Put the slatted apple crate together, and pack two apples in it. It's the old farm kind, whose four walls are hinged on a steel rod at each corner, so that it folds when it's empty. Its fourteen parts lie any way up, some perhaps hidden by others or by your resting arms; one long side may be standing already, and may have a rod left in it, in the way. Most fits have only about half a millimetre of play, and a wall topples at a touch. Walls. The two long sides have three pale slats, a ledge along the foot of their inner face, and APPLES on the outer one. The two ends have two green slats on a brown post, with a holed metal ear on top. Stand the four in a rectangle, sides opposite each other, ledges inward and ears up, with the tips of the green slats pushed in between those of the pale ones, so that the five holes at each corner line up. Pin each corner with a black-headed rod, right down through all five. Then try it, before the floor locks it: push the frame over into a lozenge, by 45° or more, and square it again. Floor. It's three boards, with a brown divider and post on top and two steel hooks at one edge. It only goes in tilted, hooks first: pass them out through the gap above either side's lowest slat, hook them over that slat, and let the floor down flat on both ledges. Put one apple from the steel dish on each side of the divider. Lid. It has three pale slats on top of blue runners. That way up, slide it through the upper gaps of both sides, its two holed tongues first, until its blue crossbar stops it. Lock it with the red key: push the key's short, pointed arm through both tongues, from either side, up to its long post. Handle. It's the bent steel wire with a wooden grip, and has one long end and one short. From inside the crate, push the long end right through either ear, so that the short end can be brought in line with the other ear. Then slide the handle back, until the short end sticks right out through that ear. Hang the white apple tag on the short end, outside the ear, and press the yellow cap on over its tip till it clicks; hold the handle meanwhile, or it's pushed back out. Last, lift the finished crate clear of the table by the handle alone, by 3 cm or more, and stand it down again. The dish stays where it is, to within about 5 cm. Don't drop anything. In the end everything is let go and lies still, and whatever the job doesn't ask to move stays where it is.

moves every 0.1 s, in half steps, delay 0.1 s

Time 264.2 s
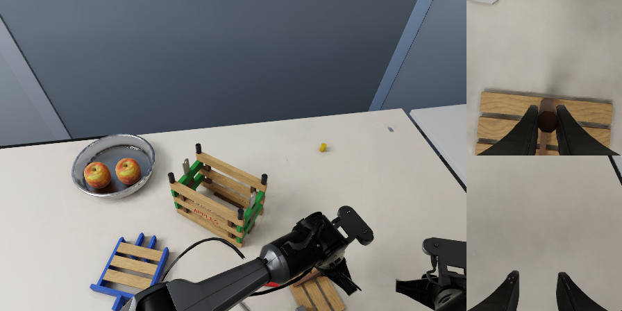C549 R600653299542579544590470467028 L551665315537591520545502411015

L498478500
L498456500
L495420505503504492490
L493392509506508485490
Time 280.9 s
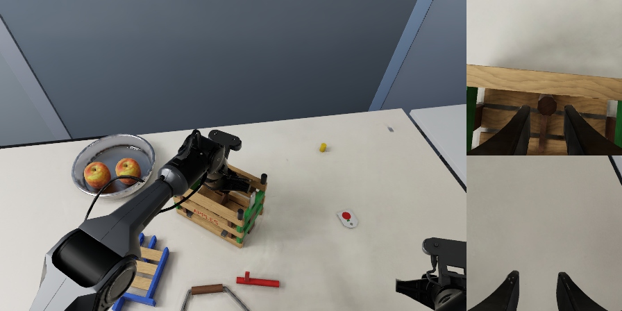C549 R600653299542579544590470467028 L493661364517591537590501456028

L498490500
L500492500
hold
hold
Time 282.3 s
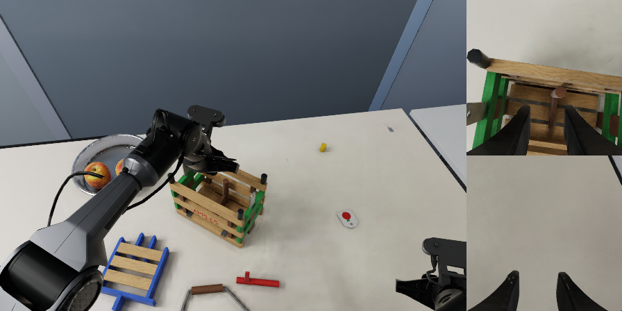C549 R600653299542579544590470467028 L483634364523585547592497461036

L406436529515500494528
L414458532513502495519
L422472533512502497510
L449484526508502497500
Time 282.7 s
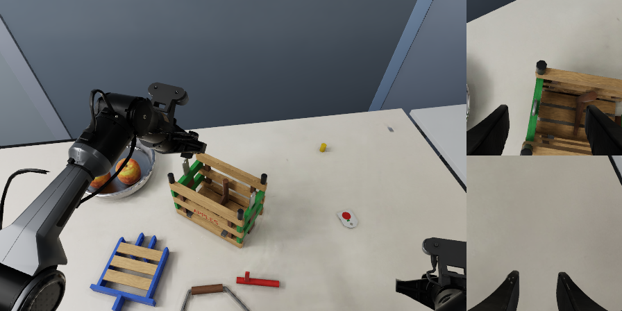C549 R600653299542579544590470467028 L469626367525581553592497461063

L448488530510502499515
L440490535512502499515
L429492540514502500508
L444492534512500499500
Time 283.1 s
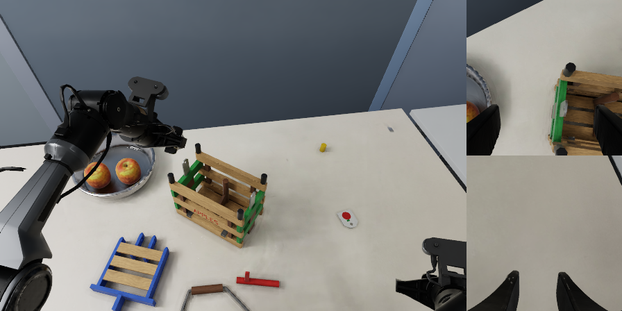C549 R600653299542579544590470467028 L458624372525579556592499460078

L442498534510500501506
L434504535510502501506
L427510540512502503500
L442512534508500503500
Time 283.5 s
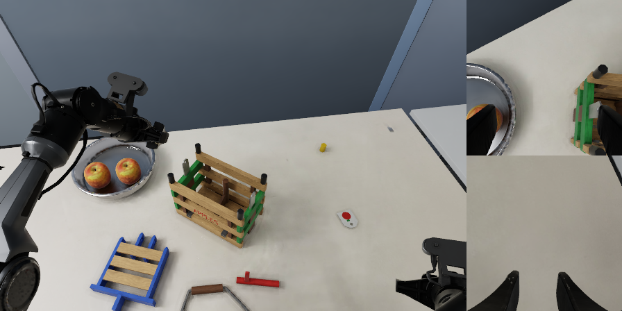C549 R600653299542579544590470467028 L449624375525577558591501459083

L442524532506500503500
L434534533504500502500
L427538536505502505500
L442532530
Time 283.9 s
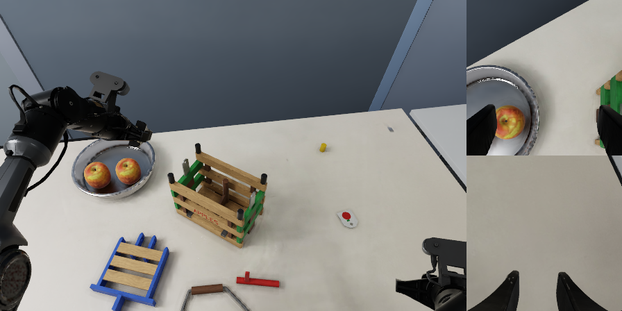C549 R600653299542579544590470467028 L439626379524576561591504458083

L440538527502500504500
L436542527502500504500
L428550528502502504500
L445538524
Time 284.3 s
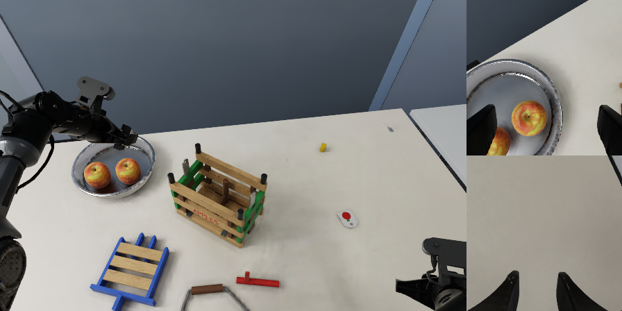C549 R600653299542579544590470467028 L429631382523576560590507457083

L443542520500500504500
L440550517498500504500
L433560518498502504500
L450546516
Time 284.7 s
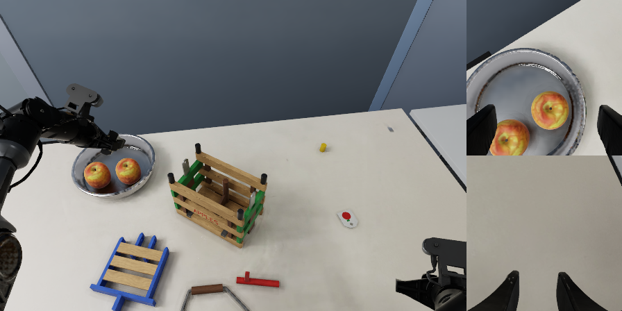C549 R600653299542579544590470467028 L420638383522578559589508456083

L448550512498502502500
L447556510496502504500
L441566509494504503500
L457552507
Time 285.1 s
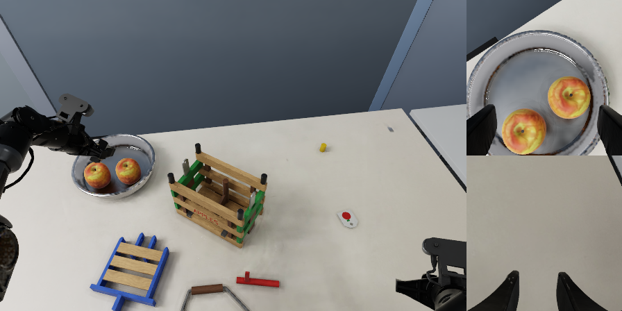C549 R600653299542579544590470467028 L412646384521580556588509454083

L458556501494504499500
L460560497492504499500
L462566496490506499500
L470560495490506499500
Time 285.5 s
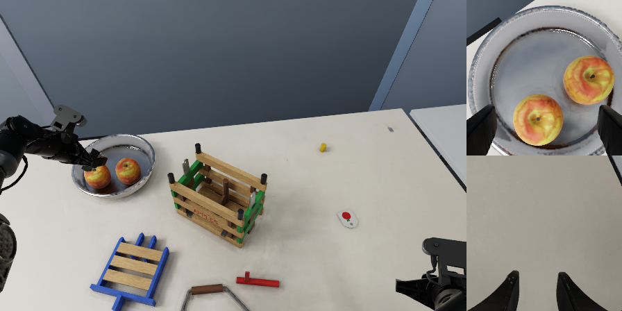C549 R600653299542579544590470467028 L405654383522582553587508452083

L475552493490504499500
L480542496492504499500
L484538496492504497500
L486534496494504497500
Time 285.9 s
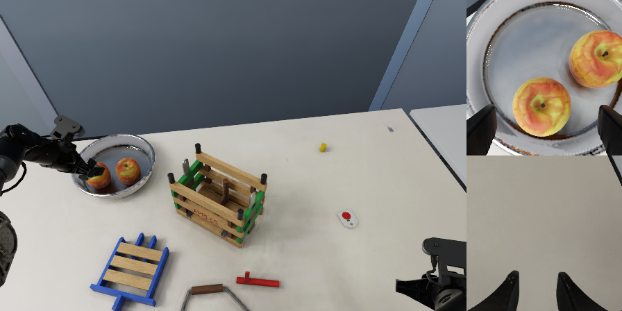C549 R600653299542579544590470467028 L401662381523585548586505449083

L486530496494502497500
L488526497
L492524499496502498500
L492524497
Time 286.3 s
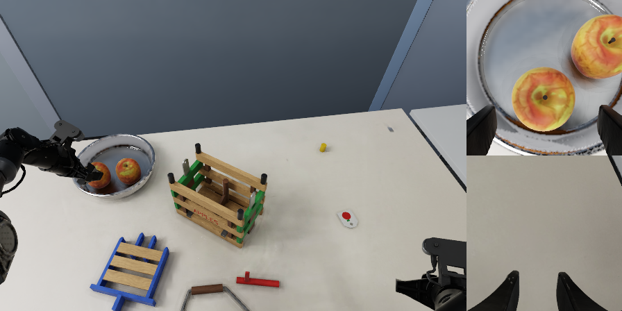C549 R600653299542579544590470467028 L400665380524586545585503448083

L492528497494502497500
L492522499
L494518499
L496512500
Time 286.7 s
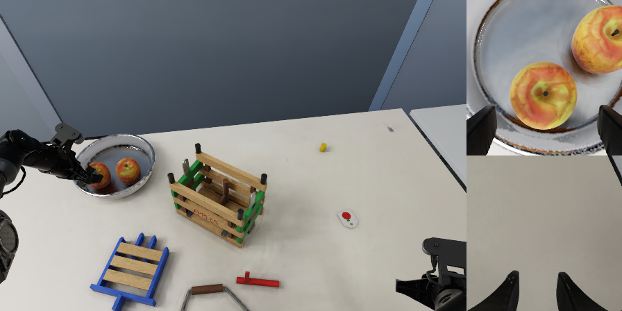C549 R600653299542579544590470467028 L399668380525587543585502447083

L496508502
L496508502
L494508501
L496508502
L498506502
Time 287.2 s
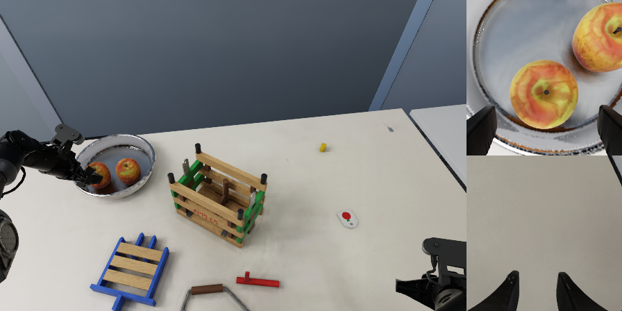C549 R600653299542579544590470467028 L399668380525587543585501447083

hold
hold
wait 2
L501514506
L503526512
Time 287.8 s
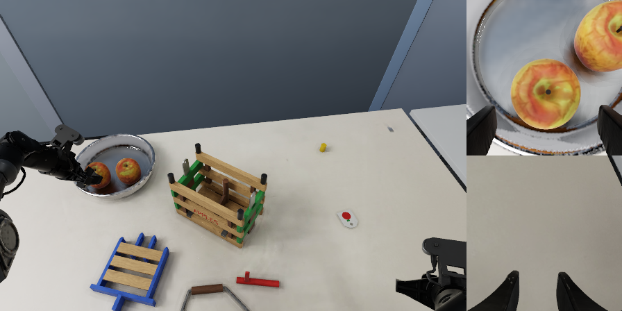C549 R600653299542579544590470467028 L399669380526587543585501447083

L505528513
L502526514
L502518516
L502514518
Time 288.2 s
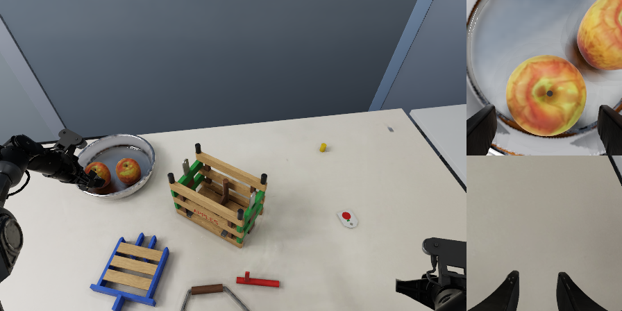C549 R600653299542579544590470467028 L399674381527587541585499447083

L504508517
L506508515
L508510515
L508512517
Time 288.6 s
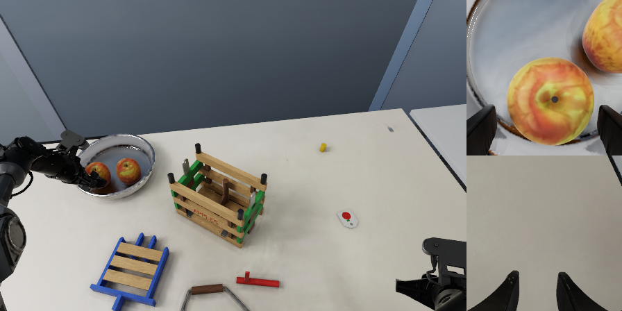C549 R600653299542579544590470467028 L399676382526587541585499447083

L506510515
L505506513
L505500511
L503498510
